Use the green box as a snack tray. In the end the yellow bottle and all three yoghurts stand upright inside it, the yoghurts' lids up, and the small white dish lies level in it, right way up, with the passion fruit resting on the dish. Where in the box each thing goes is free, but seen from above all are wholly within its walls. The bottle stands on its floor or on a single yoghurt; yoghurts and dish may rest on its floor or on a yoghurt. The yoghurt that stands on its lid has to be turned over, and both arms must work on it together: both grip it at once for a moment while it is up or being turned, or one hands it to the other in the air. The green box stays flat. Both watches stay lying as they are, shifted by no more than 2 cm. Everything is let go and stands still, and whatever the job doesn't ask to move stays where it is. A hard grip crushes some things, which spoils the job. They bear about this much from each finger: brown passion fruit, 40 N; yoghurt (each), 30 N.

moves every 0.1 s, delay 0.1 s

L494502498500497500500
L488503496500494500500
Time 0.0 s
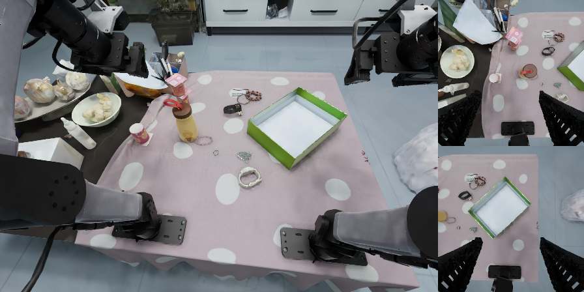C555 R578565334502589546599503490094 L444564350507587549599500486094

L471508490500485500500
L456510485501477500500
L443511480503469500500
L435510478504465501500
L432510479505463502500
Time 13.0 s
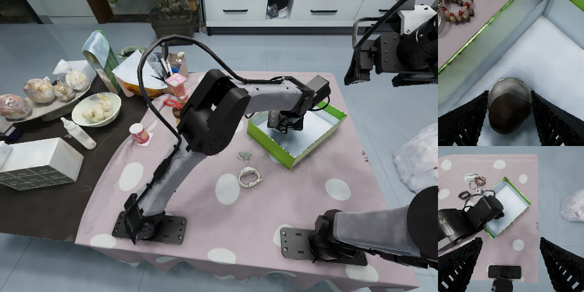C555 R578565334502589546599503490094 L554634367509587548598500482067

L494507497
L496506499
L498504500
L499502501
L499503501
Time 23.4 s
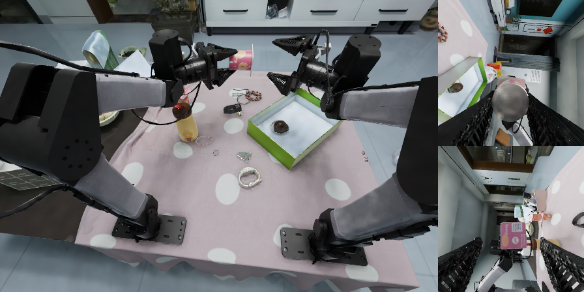C555 R533571372420497561500600505094 L511573376590504543502400507049

R497496500 L501491498505502499500
L501494499503501499500
L500497500
L500498500
hold
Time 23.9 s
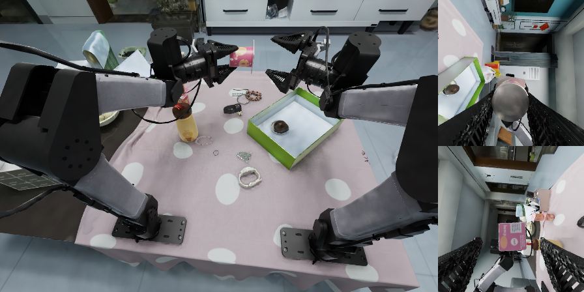C555 R532569372419496559500600507094 L511570375591501542500400502049

hold
hold
R494500503502500499500
R488500505505500499500
R477501506507500499500
R471501507507502499500
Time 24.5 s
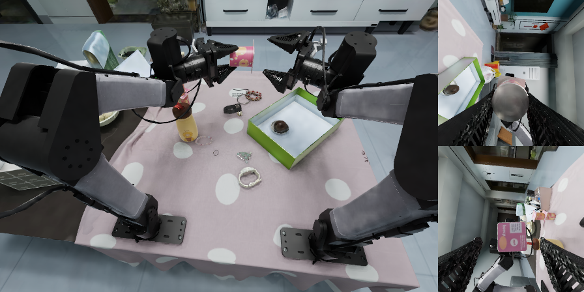C555 R529570372418495557500600508094 L511570375591501542500400502049

R474498508506504499500
R480496509506506499500
R491496510505507499500
R496498510504507499500
R500499509504506499495
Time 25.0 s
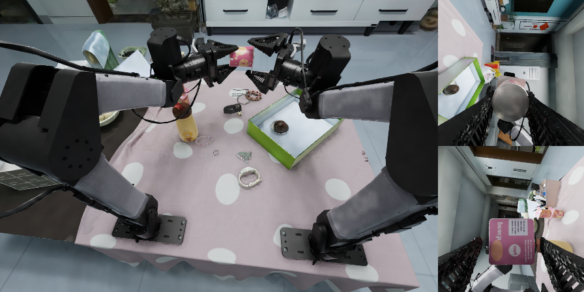C555 R517570372416493554499599511094 L511570375591501542500400502049

R502499508503506498495
R503499507503505498493
R503499506503505498493
R503500505502505499493
R502501505502505499493
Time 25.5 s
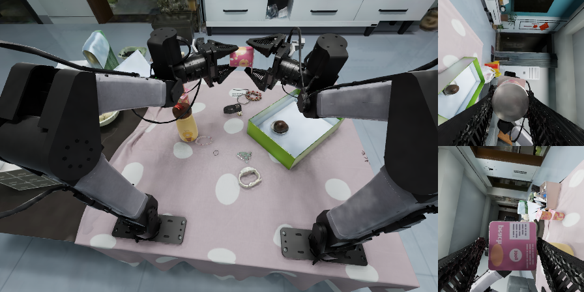C555 R517569373417493555500599513084 L511570375591501541500400502049

R502501504501504499493
R502501503501502499493
R501502501500501499493
R501502500500500500493
R500502500499500500493
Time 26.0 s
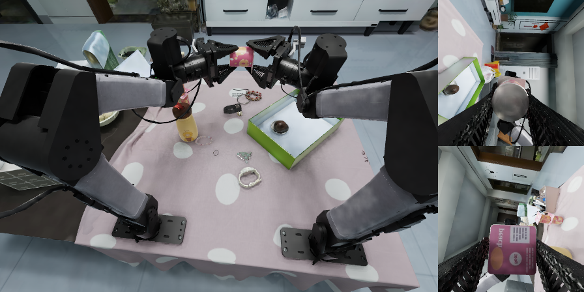C555 R517569375419492558501599515071 L511570375591501541500400502049

R500502500499500500493
R500501499499500500493
R500499499500500500493
R500499499501500500493
R500499499501500500495
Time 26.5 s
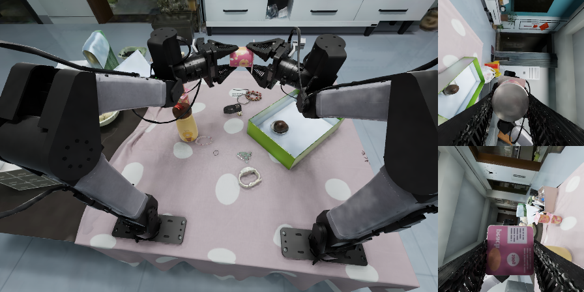C555 R517570375419493558502599514062 L511570375591501541500400502049

R500499499501500500495
R500499499501500500506 L499500501500500501526
L499500501500500500526
L499500500500500500514
hold
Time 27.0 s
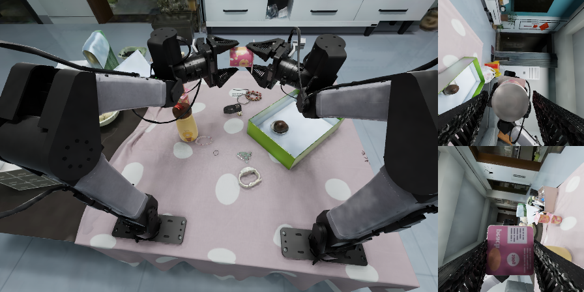C555 R517570375419493558502599514062 L511570375591501541500400502074

L492500502
L485500502
R504501500501502498500 L471501504
R508504500501504496500 L460503505
R519511502502510488500 L462505505497496503500
R530518503502516482500 L472508503494492506500
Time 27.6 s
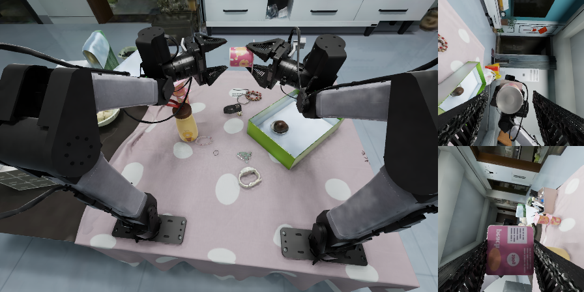C555 R518571375420495560506599516062 L499570379589501546500400502074

R541522503501520473500 L477514505491486511500
R549526505501522467500 L473519512488479516500
R552532505498520461500 L468526521486474521506
R552536505495517458500 L463527526485471525506
R552534505492512454500 L460527527485471529505
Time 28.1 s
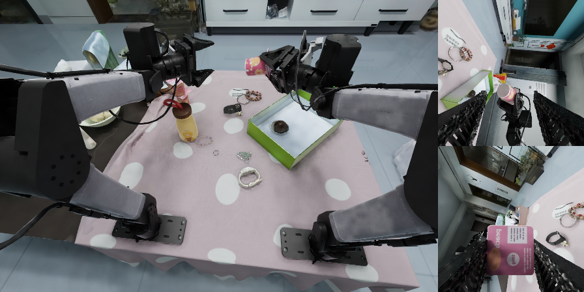C555 R532580377437517576541590513062 L492573382578518560512402515078

R552528504491508452500 L458528525484472532500
R552525501489502451500 L457530523483474535500
R552530499485498451500 L459536522481476538500
R553539498479493452500 L459545521478478540505
R552545495474490453500 L457550518475479542505
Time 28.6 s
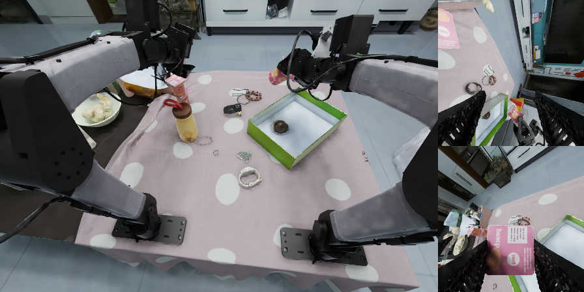C555 R551588381465552578585553502062 L479576393542550576536414536082

R549543491472486457500 L454547516475482544505
R545537487471483461500 L453542514475484545500
R535527485476485471500 L452540511474487546500
R526521484480487480500 L452539508473489547500
R515514483485492489500 L454537504472491546500
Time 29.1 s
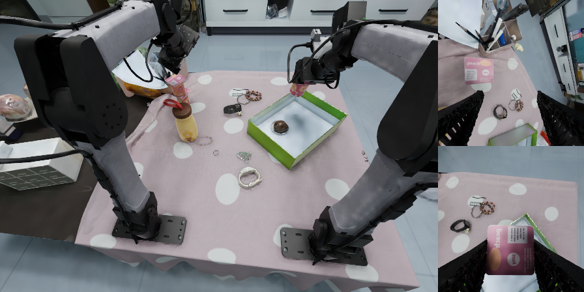C555 R567600384489581557599507509062 L466586404497576565559449562088

R508508487490496495500 L456534501472493544500
R504504490493498498500 L463528495476496536505
R503502492495500500500 L469523490479498529505
R503501494495500501500 L477517486484499520500
R502501494496501501500 L485512489488499514500
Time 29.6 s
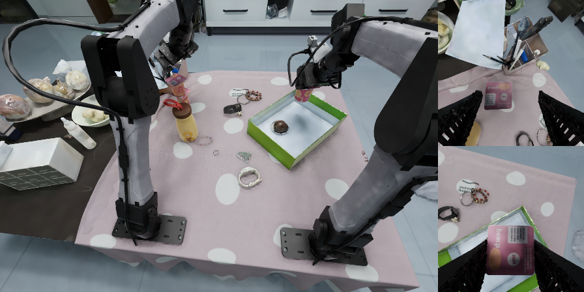C555 R570602381493586550599500515062 L455593408461580546567490574092

R502501495496501501500 L490513490491500510500
R501502496497501501500 L492513493492500508500
R501502498 L494515494492500507500
R500501499 L494515494492500507500
L496514495493500506500
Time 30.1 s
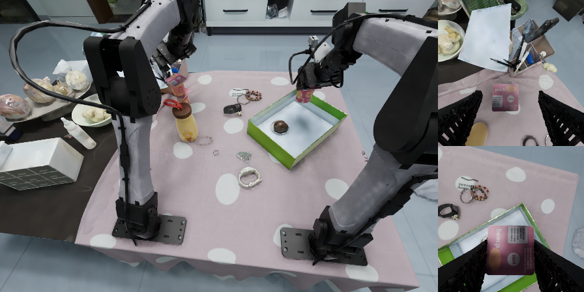C555 R570603380493588548599501514062 L453593407457579544567495574092

L498509497495500504500
L499502498
L499497500
L499497500
hold
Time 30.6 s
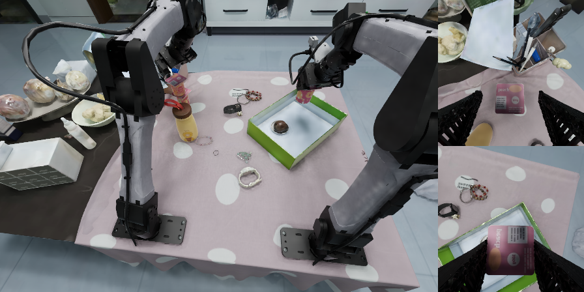C555 R570603380493588547599501514062 L453596406454579539567502574092

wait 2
R500504502 L501501499
R500509502 L503503497501501499500
R501523504 L504508495
R501536506 L505511495
R501549505 L505506499504501498500
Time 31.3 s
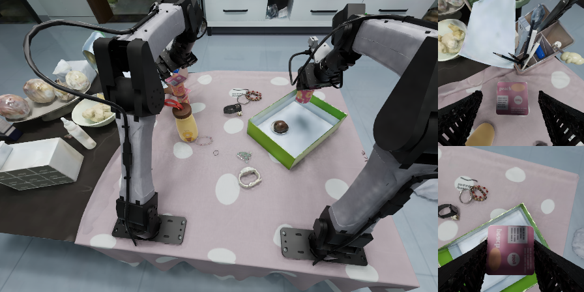C555 R570606381493587548599500514062 L453602403453581535567508574092

R501554506 L504502504507501498500
R501543505 L503501505508500497500
R501532505503500500500 L503501505508500497500
R500521504504500500500 L502500505508500497500
R500517502504500500500 L502499503508500497500
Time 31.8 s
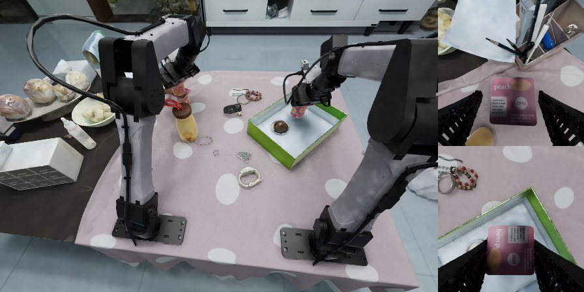C555 R571621380493589545599501514062 L453610403453581534568509573092

R500514501 L502496503508500497500
R499511499 L502493503508500497500
R499508500 L502488504509500497495
R499508498 L502485503508500497495
R499509497 L502483503508500498493
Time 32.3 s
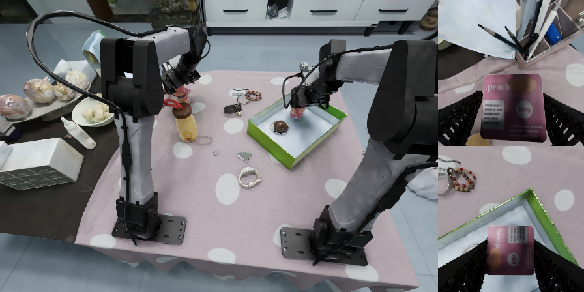C555 R571623382493587548599500514062 L453615403453581535568508573088

R499509497 L502483503507500498493
R499511497 L501484502506500498493
R499512499 L501485501506500498493
R499509500500500501515 L501486501505500498493
R499506501500500501515 L501491501504500499493
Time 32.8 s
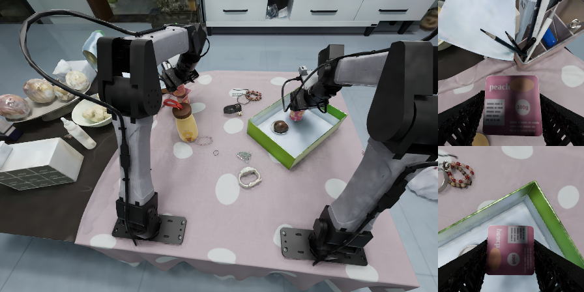C555 R571626381493588548599500514065 L453612403454580538568504573076

R499506499499500501509 L501497501502500499493
R499507497 L501503500500500500493
R499501496 L500504500499500500493
R498495495 L501503500499500500493
R499476495 L501495499499500500493
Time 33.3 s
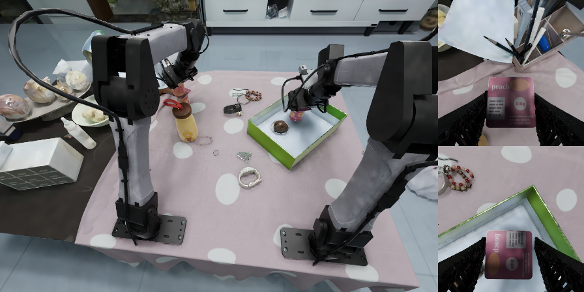C555 R571625382493587550599499514077 L454610404454579541568501574064

R501458494 L502487499499500500493
R513443488500506501500 L512481495499506500495
R526437479502512500500 L522476491499511500495
R542445462502520500506 L543475482499523500506
R554452456502526499506 L559474474500532499500
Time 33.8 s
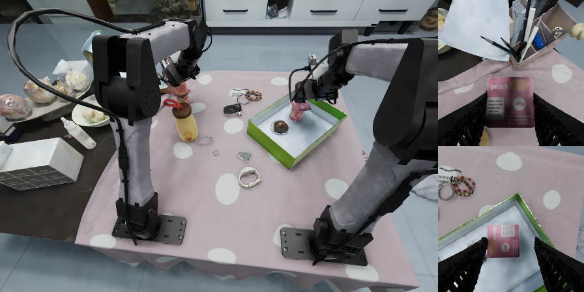C555 R576614379496587549600501507078 L458608403456579543572503569062

R560462451502529499507 L567476472500536498500
R560474445500530499500 L568478479502537497500
R559479444499531500505 L557483488502533497500
R558478445500531500500 L545488491502529497500
R553477450500528499505 L548489490502531497500
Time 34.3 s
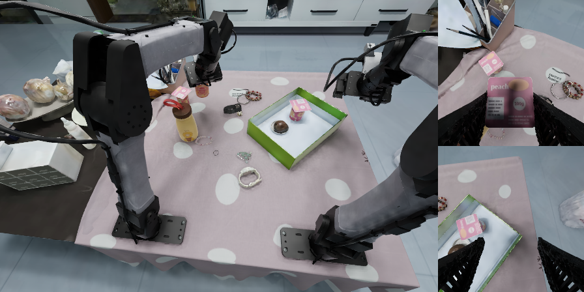C555 R602601364515584552595501470088 L482601391477580555594504533062

R547479453500526499500 L555487486502536497500
R531484464499519500500 L566484483502541496500
R520485473500514500500 L575483480503544495500
R508486482500508499500 L579486477503545495500
R502485488500504498500 L581489475502546495500
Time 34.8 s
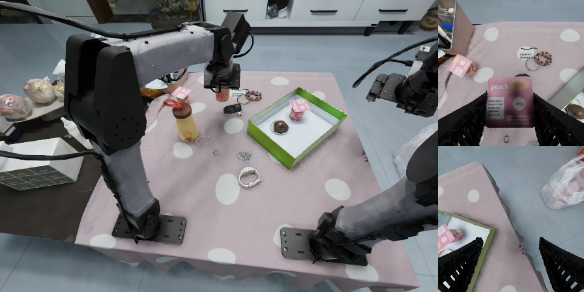C555 R619598351529584547584502445092 L505600381506582557598505483062

R499485491500503498500 L585490473502546495500
R499485491500503498500 L588491472501546494500
R499485491500502498500 L593492472501546494500
R499484492501502498500 L597496473501546494500
R500485494501502498500 L597504470500545495500
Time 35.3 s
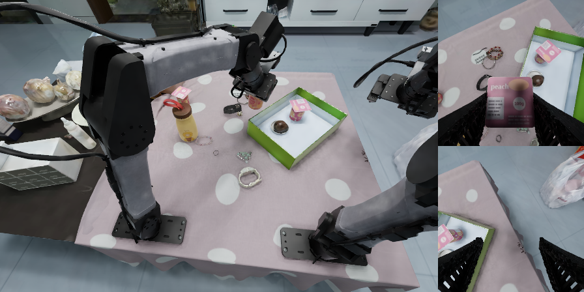C555 R618597350529584546583502444092 L536598369536582545575504434062

R501489496 L595508467499544495500
R502494499 L585508469498540496500
R501498500 L574507470498536497500
L553506476497529497500
L538507480496523498500
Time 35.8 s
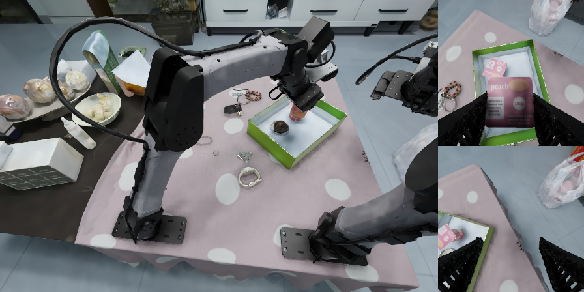C555 R619594348531583546582501443092 L565600359553580527541503409062

L521507486496516499500
L514506491496510499500
L508506494496507499500
L509505495496506498500
L510505496496505497500
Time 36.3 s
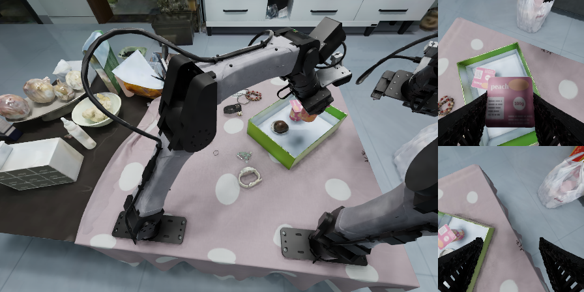C555 R619594348531583546582501443092 L570601356555581520529504404062

L510505496496504497500
L509504497496503497500
L506502498498502498500
L504499499
L502497500
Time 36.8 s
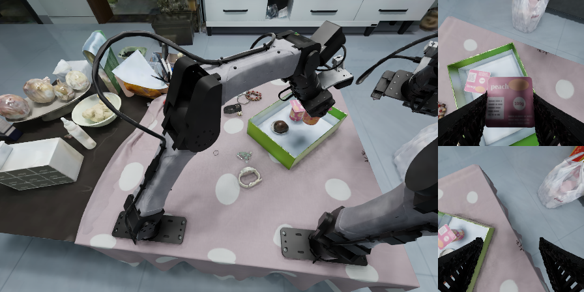C555 R619594348531583546582501443092 L572603354557581515526500403062

L501497501
L501497502
L501499502
L501499502
L500500501
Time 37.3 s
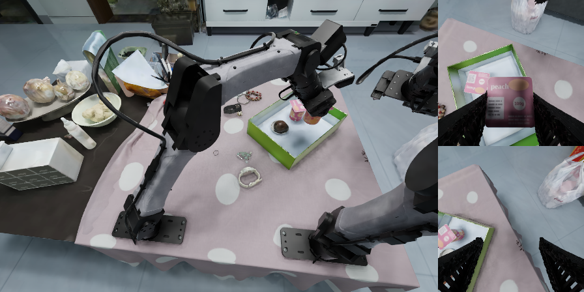C555 R619594348531583546582501443092 L573602354558580514525499403062

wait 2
L500505501
L499510501
L499524501
L498538501500501501500
L499543500
L503538502
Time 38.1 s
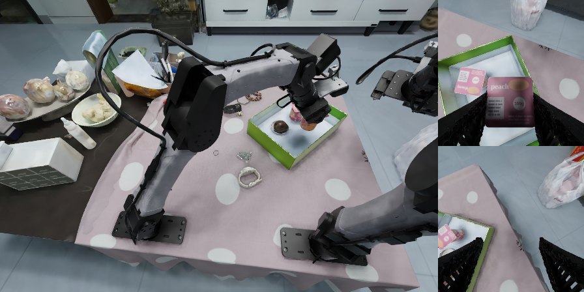C555 R619594348531583546582501443092 L572611354556582513525498403062

L505530503502500496500
L504526503502500497500
L502521502
L500519501
L498515500
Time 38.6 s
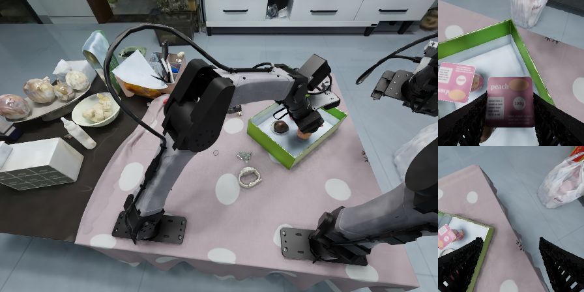C555 R619594348531583546582501443092 L573621354558581514524499403062

L498512499
L498508500
L498508499
L497509499
L496509498
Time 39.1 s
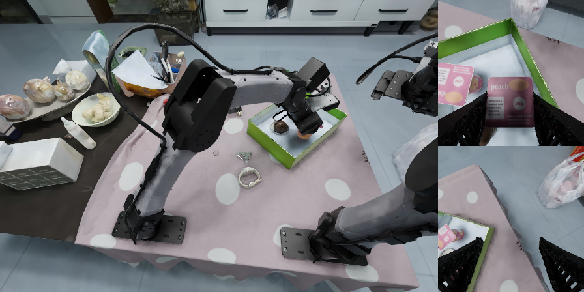C555 R619594348531583546582501443092 L573622354559580515524500403062

L496512498
L497513499
L499509501500500500515
L500505502500500499515
L499505501500500500509
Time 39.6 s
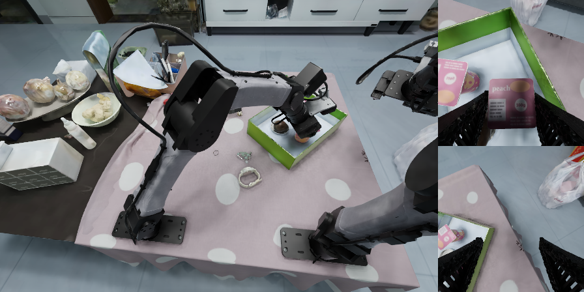C555 R619594349531583546582501443092 L573625354559580514524500403072

L497507499
L496500499
L495492498
L493472499
L491453501
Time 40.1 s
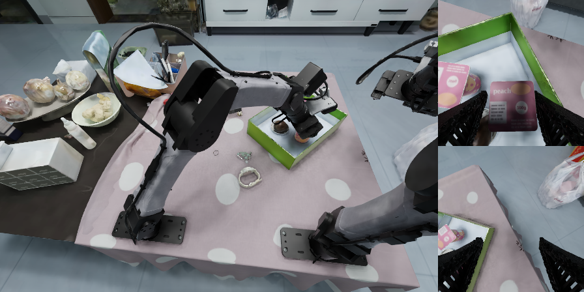C555 R619594349531583546582501443092 L573624354559579515524500403076

L485448505498494501500
L476453507498489501500
L454468512496477502500
L438474520496466502500
L426479527496458502500
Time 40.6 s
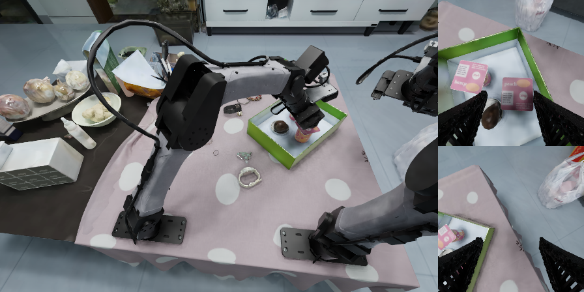C555 R619594349531583546582501443092 L567615356556581518533498406076

L426478536499454500500
L427479539501452498505
L427480539501451498505
L426480537501450498500
L426480537502450498500
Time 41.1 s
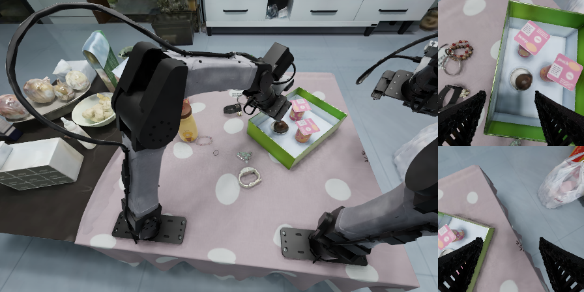C555 R619594349531583546582501443092 L537615369536585540579496439080

L422482534501450499500
L419484531501451500500
L417486528499451501505
L415488524498451503505
L415487522498451503505
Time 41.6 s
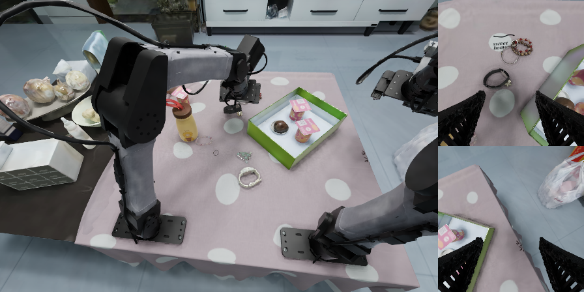C555 R619594349531583546582501443092 L513614383513585551599494485084

L417485524499451503500
L418489524498451504500
L417498522495451505500
L416504517493452506500
L415504513492452506500
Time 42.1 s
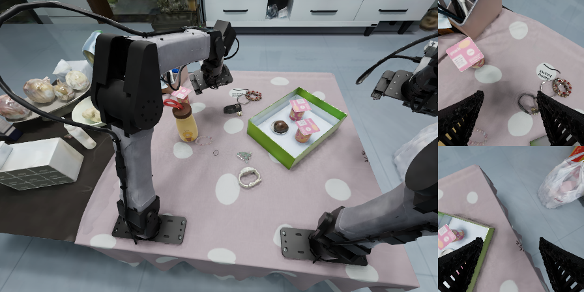C555 R619594349531583546582501443092 L485611396485586549591492542087

L420501509493455506500
L425499506493457507500
L441499497492466507505
L455499490492474507505
L470499480491484507500
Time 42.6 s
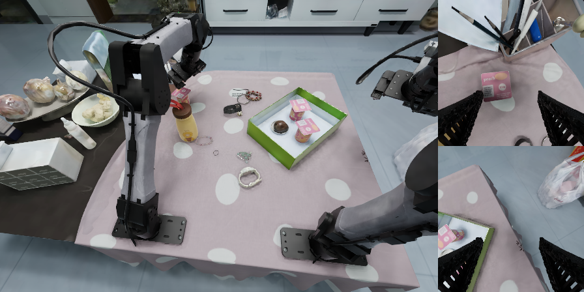C555 R619594349531583546582501443092 L461612409466587535560492580091

L480497479492490507500
L485496481493493507500
L486496485495495507500
L486497487495495507500
L486498487495496507500
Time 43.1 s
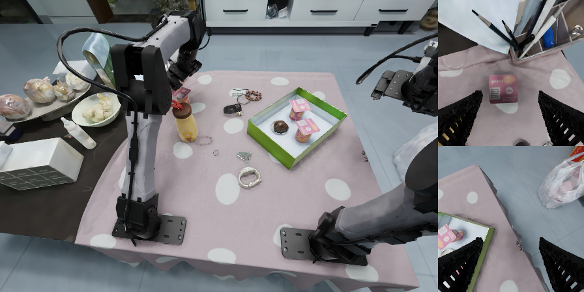C555 R619594349531583546582501443092 L458613407463588529553495584092

L488498488496496507500
L491499490496498505500
L494499492497499503500
L497500495
L498500498
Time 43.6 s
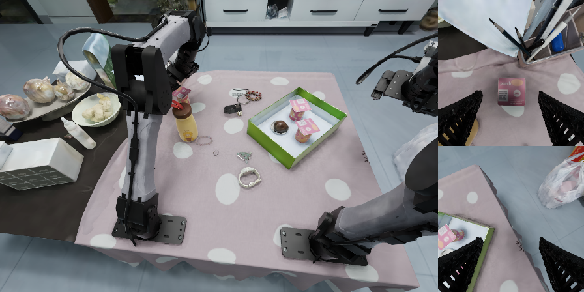C555 R619594349531583546582501443092 L455612404457587525551500586092

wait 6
L502502502
L503504504
L503508505
L503512506
L503517507
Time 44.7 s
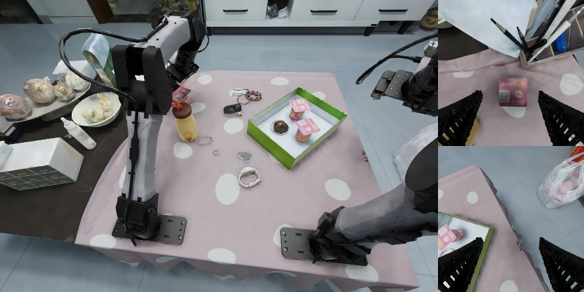C555 R619594349531583546582501443092 L454613404457587523551502586092

L503522507
L503526506
L503529505
L503525506
L503523506
